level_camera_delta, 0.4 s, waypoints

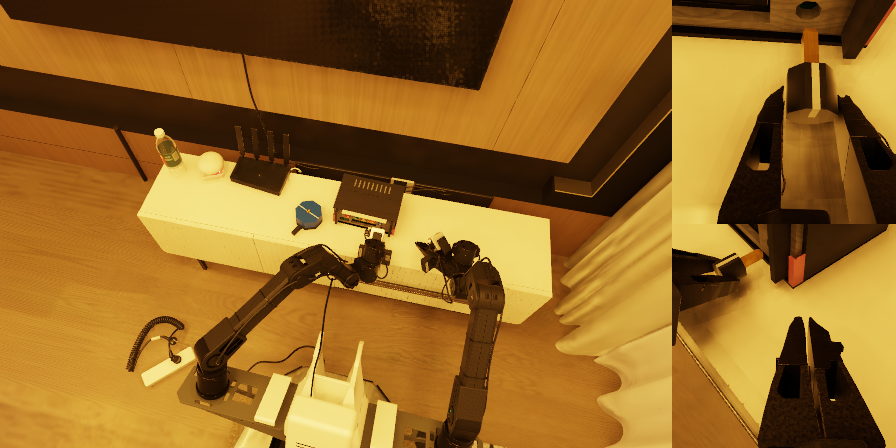R 276 1231 642, -54 38 75, 81 1 58, 0. L 152 1298 685, 26 51 82, 96 -5 -27, 24. Camera 1320, 1 86 51, 100 -1 0

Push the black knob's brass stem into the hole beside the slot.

R500500500 L501500503500500500476
